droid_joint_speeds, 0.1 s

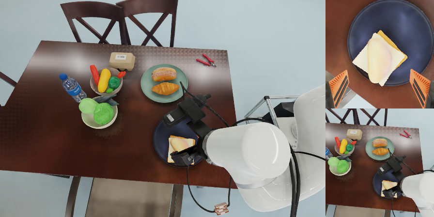R joints 18 -47 -119 -20 -69 83, 751 134 157, 16 -26 -95, -85 -53 0, 110. Camera 851 297 797, -2 -45 -89, -100 5 0

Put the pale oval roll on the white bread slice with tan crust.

done
